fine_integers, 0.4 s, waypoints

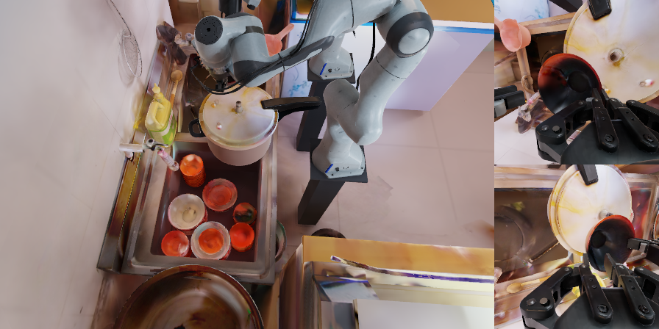R 430 65 413, 3 38 -92, 6 92 38, 29. L 436 187 370, -2 -38 -93, 6 92 -38, 7. Camera 314 939 1211, 2 -46 -89, -100 -7 1
43005,6469,41320,1027,30652,6055,2866,43635,18712,36974,-985,-30720,6027,657

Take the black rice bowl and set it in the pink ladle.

42707,7502,38020,917,30385,5786,2944,43659,18730,36755,-1011,-30664,6076,0
